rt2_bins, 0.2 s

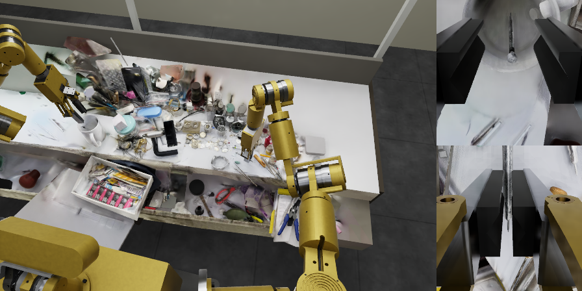R 527 -249 44, 1 -1 -100, 94 -33 1, 5. L 505 397 149, 3 -16 -99, -98 -19 0, 33. Camera -43 -263 1099, 49 11 -87, 23 -97 0

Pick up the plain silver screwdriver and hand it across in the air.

0 128 127 137 128 128 128 255 128 128 128 128 128 128 159
